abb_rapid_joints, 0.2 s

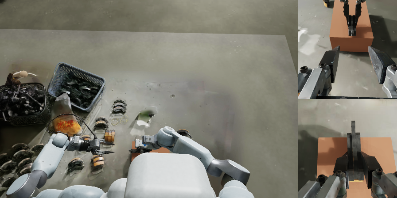R joints -36 72 -35 79 -9 -30 -47, 335 117 85, -3 53 -85, 100 8 1, 19. L joints 53 -36 11 -60 -31 -35 70, 328 254 145, 5 -88 -47, -100 -6 0, 42. Camera -1 30 1442, 45 2 -89, 3 -100 -1
T_ROB_R: MoveAbsJ [-36.4,71.5,-35.2,79.2,-8.7,-29.5,-47.1], vmax, fine, tool0;
T_ROB_R: g_MoveTo 19.0;
T_ROB_L: MoveAbsJ [52.7,-36.0,10.7,-59.8,-31.4,-34.9,69.7], vmax, fine, tool0;
T_ROB_L: g_MoveTo 41.7;

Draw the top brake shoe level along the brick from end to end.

T_ROB_R: MoveAbsJ [-36.8,68.9,-34.5,80.1,-8.1,-28.5,-47.6], vmax, fine, tool0;
T_ROB_R: g_MoveTo 0.0;
T_ROB_L: g_MoveTo 42.3;
